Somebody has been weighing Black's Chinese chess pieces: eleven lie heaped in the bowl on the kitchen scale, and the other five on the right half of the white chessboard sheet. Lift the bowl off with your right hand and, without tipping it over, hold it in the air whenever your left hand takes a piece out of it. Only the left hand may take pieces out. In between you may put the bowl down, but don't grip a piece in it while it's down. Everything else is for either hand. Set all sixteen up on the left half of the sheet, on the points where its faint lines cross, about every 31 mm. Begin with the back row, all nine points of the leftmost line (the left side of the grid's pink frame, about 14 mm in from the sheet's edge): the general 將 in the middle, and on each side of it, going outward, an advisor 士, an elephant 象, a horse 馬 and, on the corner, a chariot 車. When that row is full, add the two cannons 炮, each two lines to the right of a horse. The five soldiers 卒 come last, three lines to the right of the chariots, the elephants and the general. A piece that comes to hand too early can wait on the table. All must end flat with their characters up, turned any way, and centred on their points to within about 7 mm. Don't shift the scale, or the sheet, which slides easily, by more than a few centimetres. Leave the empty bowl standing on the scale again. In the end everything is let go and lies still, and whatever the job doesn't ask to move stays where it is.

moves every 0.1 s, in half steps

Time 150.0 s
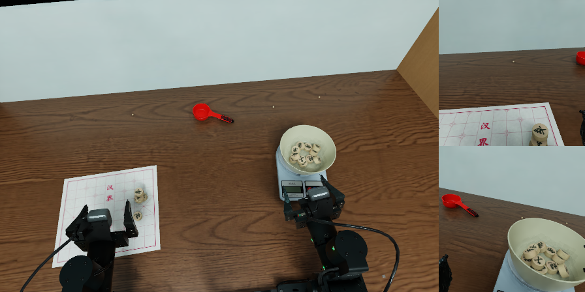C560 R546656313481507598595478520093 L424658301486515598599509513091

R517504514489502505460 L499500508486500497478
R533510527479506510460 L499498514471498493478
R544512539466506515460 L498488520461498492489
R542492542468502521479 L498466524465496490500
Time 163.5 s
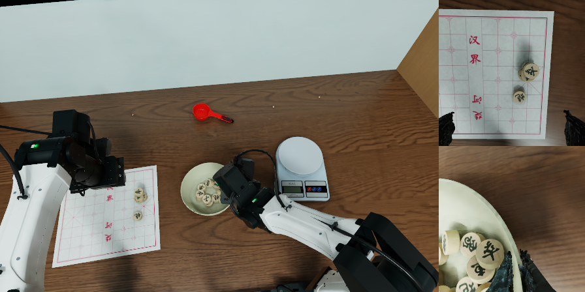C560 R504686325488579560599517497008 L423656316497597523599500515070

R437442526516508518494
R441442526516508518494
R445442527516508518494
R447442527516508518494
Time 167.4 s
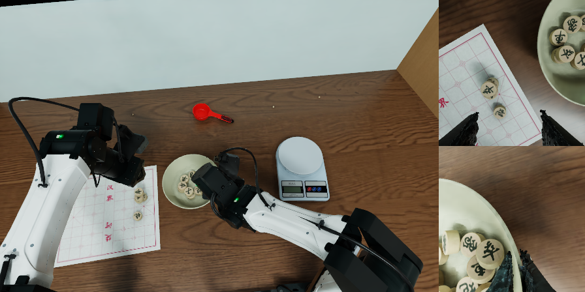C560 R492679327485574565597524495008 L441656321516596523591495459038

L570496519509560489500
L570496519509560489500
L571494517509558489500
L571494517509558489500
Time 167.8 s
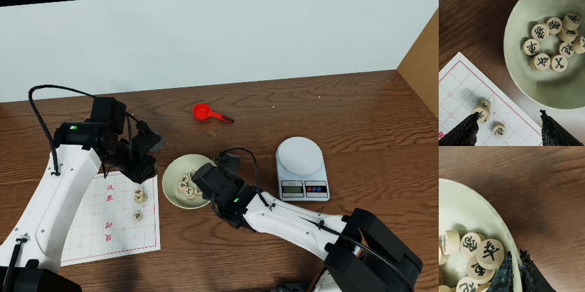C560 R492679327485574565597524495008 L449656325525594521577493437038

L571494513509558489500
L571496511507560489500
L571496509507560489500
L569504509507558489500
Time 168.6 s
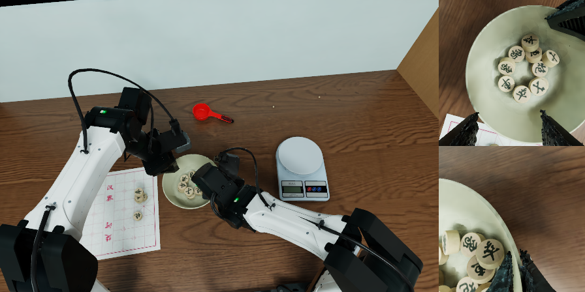C560 R492679327485574565597524495008 L463658329538592511542494409038

L524518496501512494500
L524522496501510494500
L523528490496508496500
L522534484494508495500
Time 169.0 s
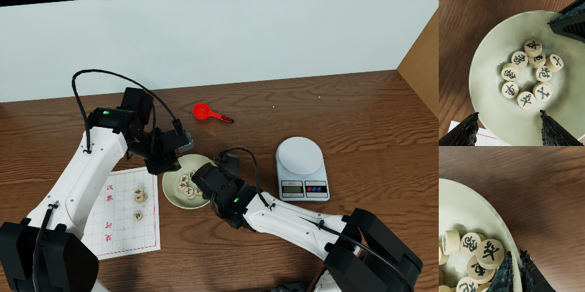C560 R492679327485574565597524495008 L464659330539591514540497408038

L520534484494508495500
L518528484492506495500
L518522484492506495500
L518518486494506495500
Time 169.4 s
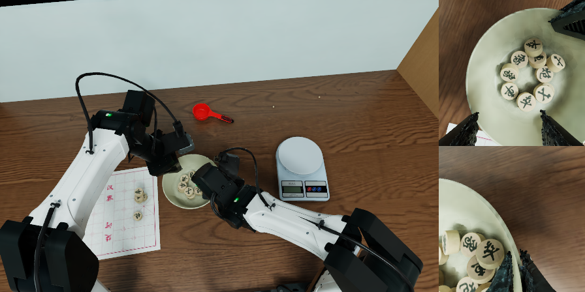C560 R492679327485574565597524495008 L464661330539591513540497408038

L518518486494506495500
L518518486494506495500
L518518484494506495500
L513514487494506495500
L509508493
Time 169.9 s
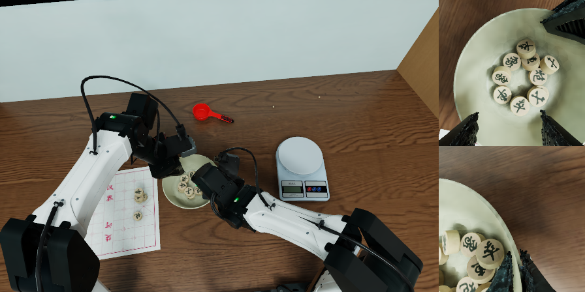C560 R492679327485574565597524495008 L466663329540591510538494408038

L504504498
hold
hold
hold
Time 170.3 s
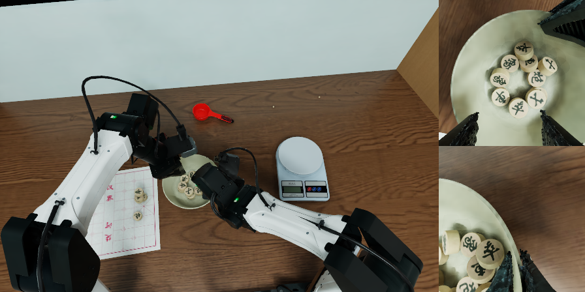C560 R492679327485574565597524495008 L467663328541591510537493407038

L486504497496484504500
L471506493491470507500
L459504492489456511500
L450496495491450513500
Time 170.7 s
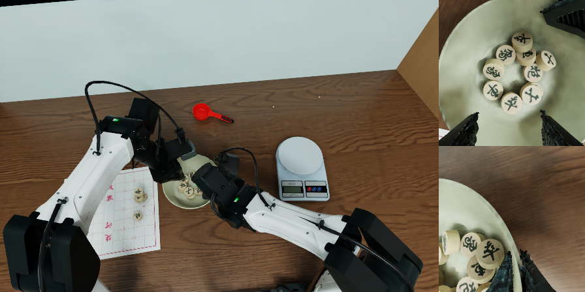C560 R492679327485574565597524495008 L465667326538592507545487412038

L444488496494444516500
L438484500496442516500
L434482499496440516500
L432486499494440516500
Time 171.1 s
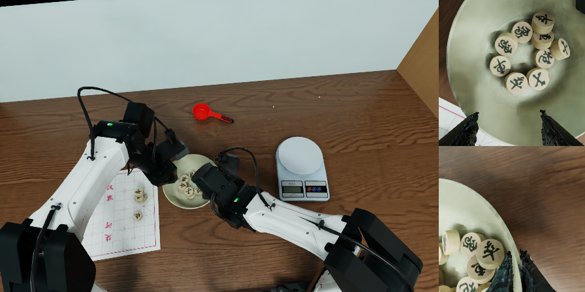C560 R492679327485574565597524495008 L459668325531595509565486426038

L432486497494440518500
L434488495494440518500
L434486493494440518500
L433486491492440517500
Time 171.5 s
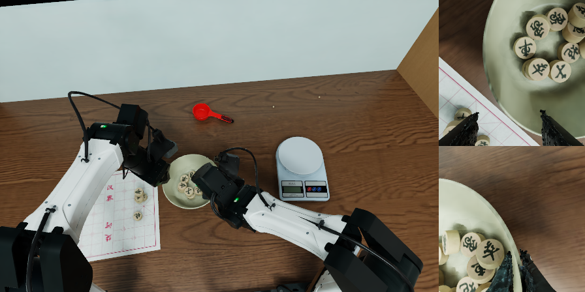C560 R492679327485574565597524495008 L452669324522597510582487445038

L431486491492440517500
L431486491494440518500
L431488491494440518500
L433488489492440519500
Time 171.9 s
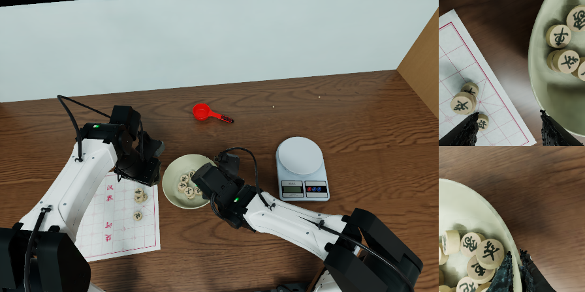C560 R492679327485574565597524495008 L445670322514599507594489468038

L433488489492440519500
L433488491492440519500
L432498493494442519500
L436504498496446520500
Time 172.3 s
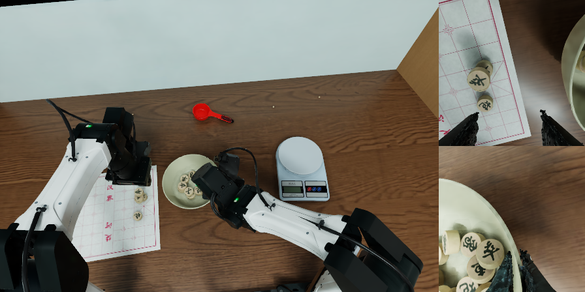C560 R492679327485574565597524495008 L439671320508600504599493493038

L446508497496456518500
L458516494495468514500
L466522497497478512500
L470520499499484510500
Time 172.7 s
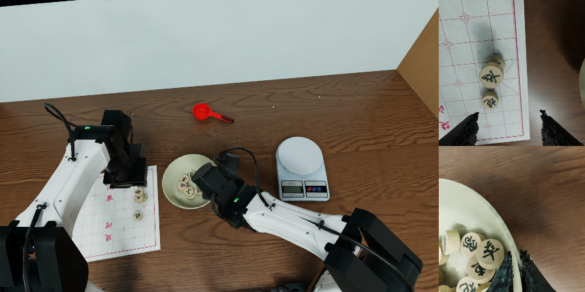C560 R492679327485574565597524495008 L436673320504600502600496505038

L472518499499486510500
L474516501499488510500
L474516501501488510500
L474516501501490508500
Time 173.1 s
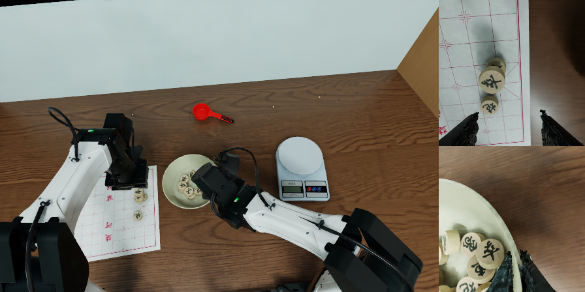C560 R492679327485574565597524495008 L436677320504600502600496507038

L474508499499490508500
L476502500499490508500
L476500502501492508500
L476498502501492508500
L478498502501492508500
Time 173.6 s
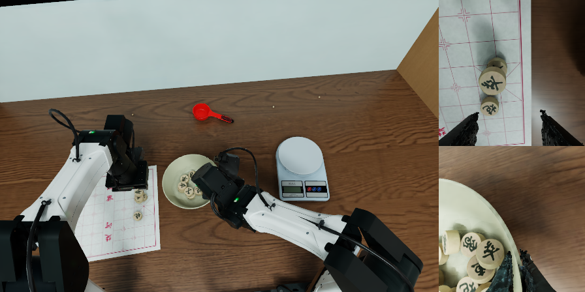C560 R492679327485574565597524495008 L435678319504600502600496507038

L478498502501492508500
L480498502501492508500
L486496501501494506500
L492498501
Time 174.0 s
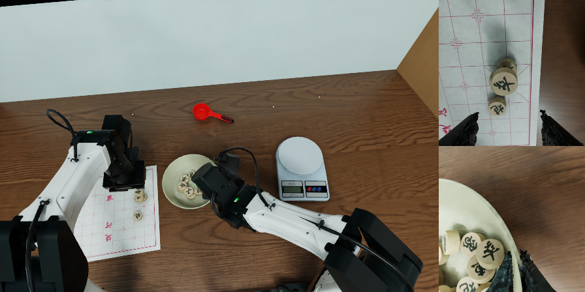C560 R492679327485574565597524495008 L433678319500600502599500510038

L496498502
hold
hold
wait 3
L520484500498488498500
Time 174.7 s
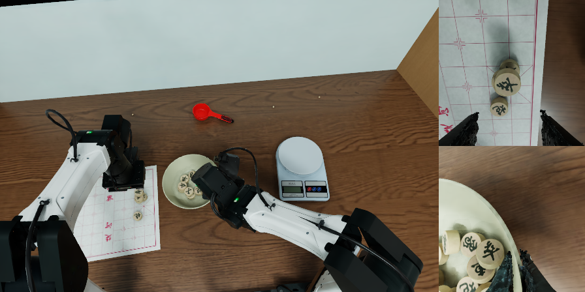C560 R492679327485574565597524495008 L432678319500600502599500512038

L538468498496476498500
L558454502496462496500
L573446513498454496500
L577450512497448494500
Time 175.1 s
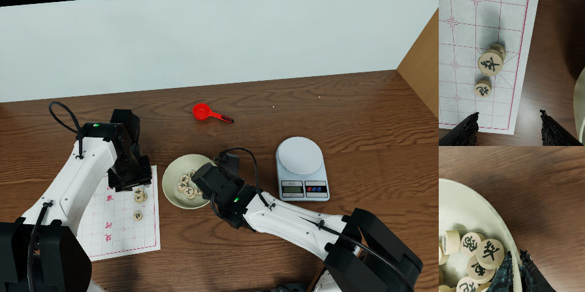C560 R492679327485574565597524495008 L439671318499600498596501528038

L577458510495446493500
L580466508495444491500
L582470508495444489500
L584476504495444489500
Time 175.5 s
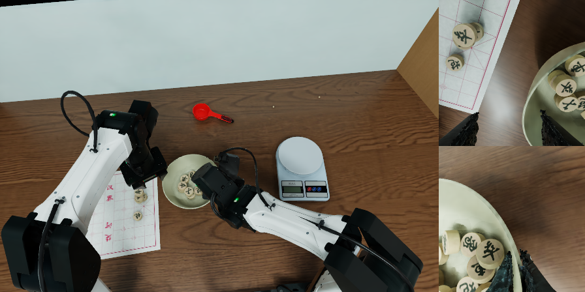C560 R492679327485574565597524495008 L449666319502600496585501552038

L584482502493444489500
L584488500493442489500
L584492500493442487500
L579500498493446489500
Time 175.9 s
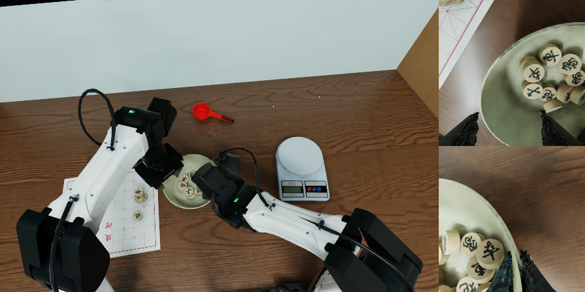C560 R492679327485574565597524495008 L460665319506600494568500573038

L572506499493454489500
L562510500493460489500
L546506503495474491500
L532510501497484494500
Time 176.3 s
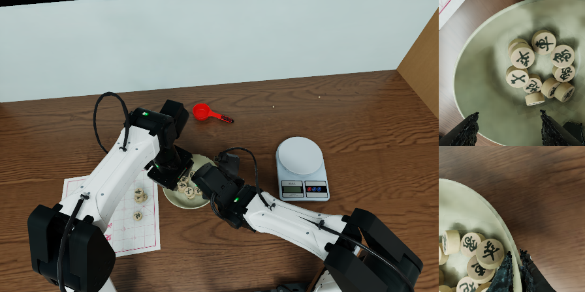C560 R492679327485574565597524495008 L466667319510599494554500584038

L526516503499492494500
L522520498
L517526488492500497500
L517526488492502497500
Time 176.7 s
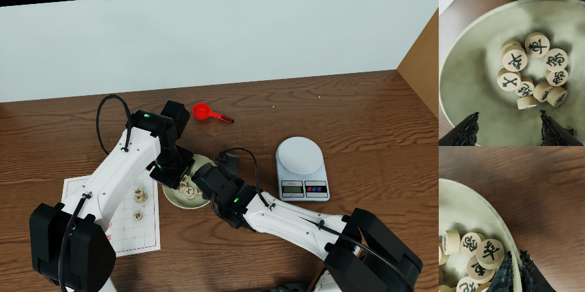C560 R492679327485574565597524495008 L467669320511599496551498586038

L517526490494504497500
L517528488492504497500
L518522486492504497500
L517516488492504497500
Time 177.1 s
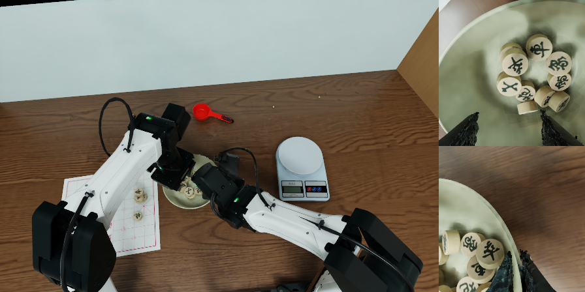C560 R492679327485574565597524495008 L467671320511599496550498586038

L517512490494504497500
L517512490494504497500
L517512490494504497500
L517512490494504497500
L513510491494502497500
